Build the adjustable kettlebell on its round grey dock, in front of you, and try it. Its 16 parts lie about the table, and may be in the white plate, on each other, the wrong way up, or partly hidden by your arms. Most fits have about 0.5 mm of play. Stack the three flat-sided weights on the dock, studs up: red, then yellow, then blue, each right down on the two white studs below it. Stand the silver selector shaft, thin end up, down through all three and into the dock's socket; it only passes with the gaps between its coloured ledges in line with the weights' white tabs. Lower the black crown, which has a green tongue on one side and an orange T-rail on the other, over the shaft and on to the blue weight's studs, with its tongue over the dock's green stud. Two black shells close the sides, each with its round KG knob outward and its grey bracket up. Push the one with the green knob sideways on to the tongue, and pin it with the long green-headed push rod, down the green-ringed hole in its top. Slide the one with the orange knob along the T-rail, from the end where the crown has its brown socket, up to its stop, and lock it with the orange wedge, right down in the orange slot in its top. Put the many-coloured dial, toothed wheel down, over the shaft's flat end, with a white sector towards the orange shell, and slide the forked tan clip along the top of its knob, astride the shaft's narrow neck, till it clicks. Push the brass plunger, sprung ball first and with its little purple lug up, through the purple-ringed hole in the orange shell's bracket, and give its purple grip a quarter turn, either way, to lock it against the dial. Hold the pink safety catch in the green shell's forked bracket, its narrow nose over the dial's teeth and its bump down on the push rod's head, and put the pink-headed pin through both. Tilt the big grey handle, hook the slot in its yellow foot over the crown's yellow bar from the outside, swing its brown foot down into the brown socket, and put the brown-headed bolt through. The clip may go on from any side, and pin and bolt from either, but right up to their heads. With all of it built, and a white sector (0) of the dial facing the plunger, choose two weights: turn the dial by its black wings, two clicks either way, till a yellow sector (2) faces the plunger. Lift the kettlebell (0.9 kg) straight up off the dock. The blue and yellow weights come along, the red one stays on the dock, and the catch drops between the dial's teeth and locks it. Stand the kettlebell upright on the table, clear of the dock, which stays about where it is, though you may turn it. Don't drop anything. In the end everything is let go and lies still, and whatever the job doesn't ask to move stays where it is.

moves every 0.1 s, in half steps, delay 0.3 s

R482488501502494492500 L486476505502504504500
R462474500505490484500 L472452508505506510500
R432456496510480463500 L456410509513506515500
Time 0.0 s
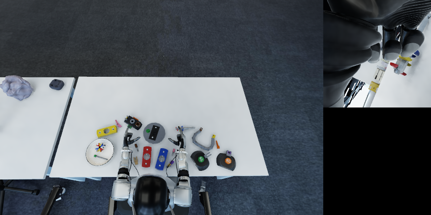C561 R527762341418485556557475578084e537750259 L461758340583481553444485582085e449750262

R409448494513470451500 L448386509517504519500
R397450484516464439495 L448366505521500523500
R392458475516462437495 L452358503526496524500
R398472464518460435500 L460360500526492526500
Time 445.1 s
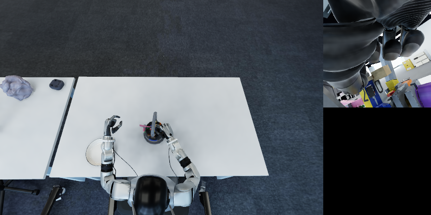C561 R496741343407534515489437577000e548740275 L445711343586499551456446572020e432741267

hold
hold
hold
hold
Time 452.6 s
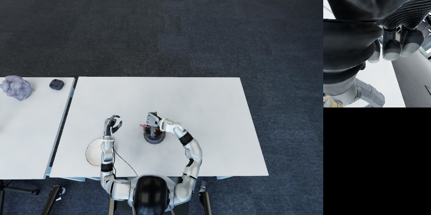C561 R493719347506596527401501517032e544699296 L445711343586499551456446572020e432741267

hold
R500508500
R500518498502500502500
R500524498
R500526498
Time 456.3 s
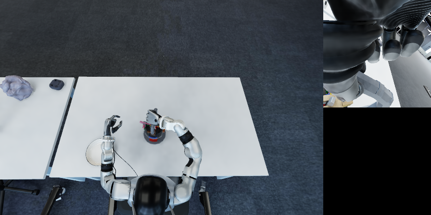C561 R492711347506596527401502517019e542694296 L445711343586499551456446572020e432741267

R525500484
R546502469
R556508459
R559508450
R557506446
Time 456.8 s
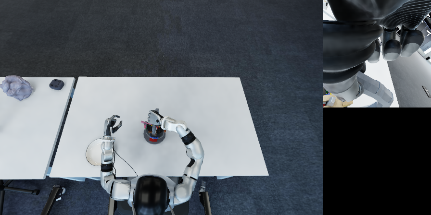C561 R496710346506596528402501518019e546694295 L445711343586499551456446572020e432741267

R555504445498494500490
R557506446498494500490
R557506448
R557508448496494500490
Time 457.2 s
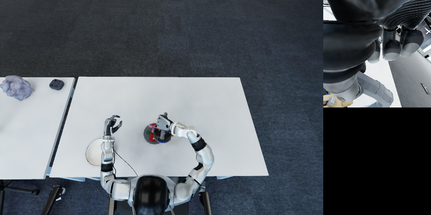C561 R508710339507596528402501519019e557696288 L445711343586499551456446572020e432741267

R557512450496494500490
R555516451496496500490
R546528459
R536538468
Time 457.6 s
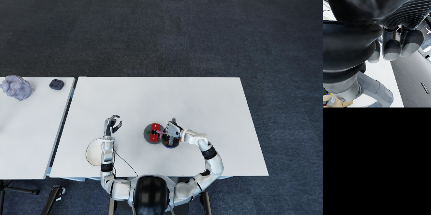C561 R520710330507596528402502519019e566697278 L445711343586499551456446572020e432741267

R525544476498494502490
R523544483
R518532493
R510526497
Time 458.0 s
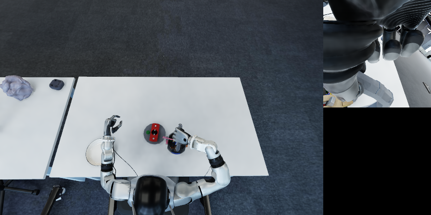C561 R529714323507596527402502517019e571697268 L445711343586499551456446572020e432741267

R504526502
R504524502e504518496
R506526502e502520498
R506524502
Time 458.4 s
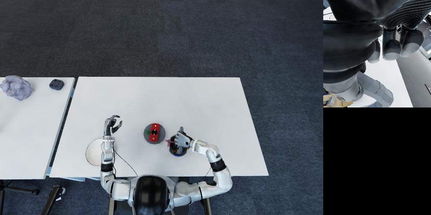C561 R531719321507596528401502515019e573699264 L445711343586499551456446572020e432741267

R504522502
R502522502
R502522502
R502524500
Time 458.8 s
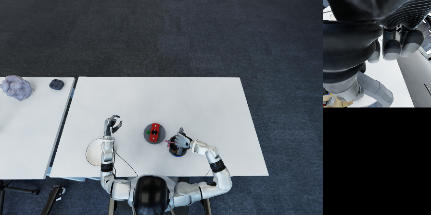C561 R531722321507596528401502516019e573701263 L445711343586499551456446572020e432741267

R504526500
R502520500
R502516500
R504514500
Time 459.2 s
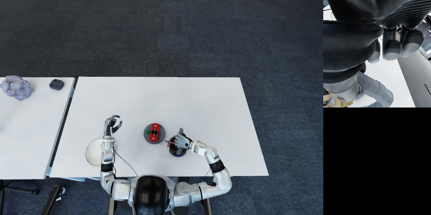C561 R531725321506596528401502516019e573702263 L445711343586499551456446572020e432741267

R504514500
R504516500494504502490
R504516498
R502514498
R502512496
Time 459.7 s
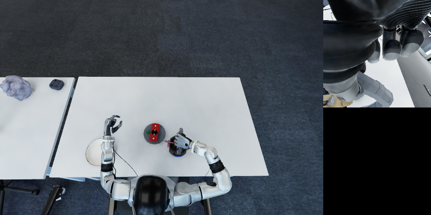C561 R531725321506596529401502516019e573702263 L445711343586499551456446572020e432741267

R500512494
R500510494
R500510494
R500510494
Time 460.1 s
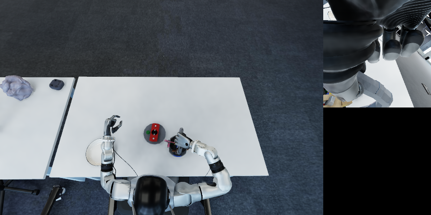C561 R532725322505596529402500517019e573702263 L445711343586499551456446572020e432741267

R500508494
R500508496
R502508496
R502508496
R500506496
R500506496
R500506496
R500506498
R500506498
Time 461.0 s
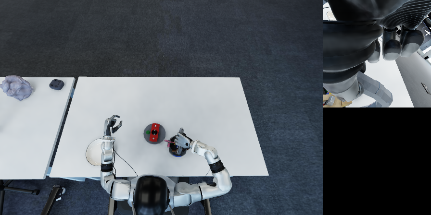C561 R532725322505596529402500518019e573702263 L445711343586499551456446572020e432741267

R502504498
R502504498
R500504498
hold
hold
R500504498
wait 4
R500504498500498498514
R502504498500498498505
hold
R504504500
R504502500
R504502500
R506498500500500498519
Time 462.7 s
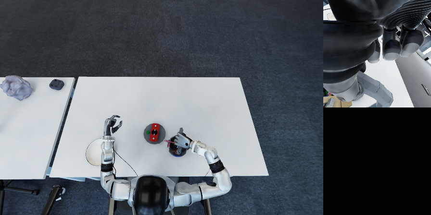C561 R531725322503596529401498517020e573703263 L445711343586499551456446572020e432741267

R508496500500500498519
R504474506504504502509
R501456510508504504500
R498444508508504505500
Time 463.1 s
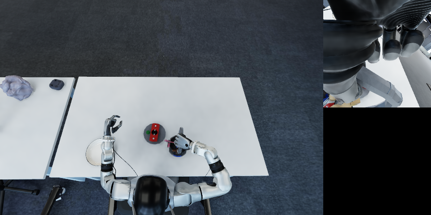C561 R532728320506597525401502515029e573702263 L445711343586499551456446572020e432741267

R500440506508504505500
R500432504508504505500
R498428502508504505500
R498446504506504506500
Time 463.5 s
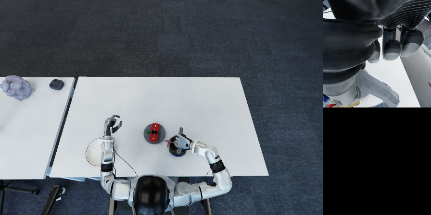C561 R532724319507597524401504515034e573701263 L445711343586499551456446572020e432741267

R498468506504504506500
R498478508506502506500
R497478510508502505500
R497476510508502507500
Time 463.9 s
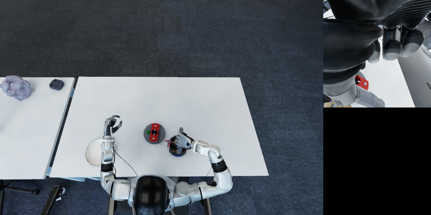C561 R532717318508597525401504516034e573698264 L445711343586499551456446572020e432741267

R499476512508504507500
R499480510508502505500
R498486506506502504500
R500492502
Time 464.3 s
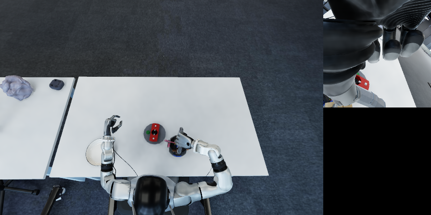C561 R532717319507597525401503516034e573698264 L445711343586499551456446572020e432741267

R500496502
hold
hold
hold
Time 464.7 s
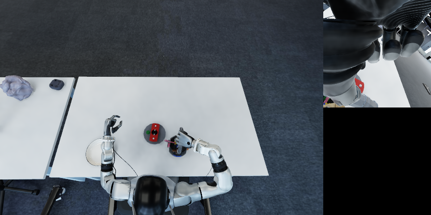C561 R532714320506596528401501517034e573698264 L445711343586499551456446572020e432741267

hold
hold
hold
hold
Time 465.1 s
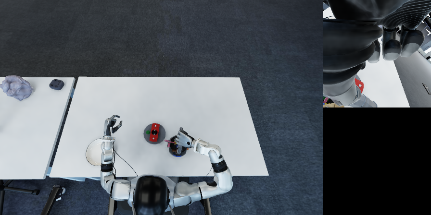C561 R532714320506596528401501517034e573697264 L445711343586499551456446572021e432741267

hold
hold
hold
hold
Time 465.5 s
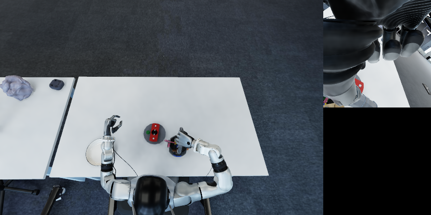C561 R532714320506596528401501517034e573698264 L445711343586499551456446572021e432741267

hold
hold
hold
hold
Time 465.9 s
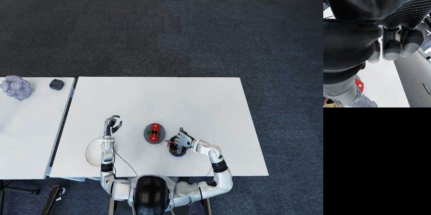C561 R532714320506596528401501517034e573698264 L445711343586499551456446572021e432741267

done
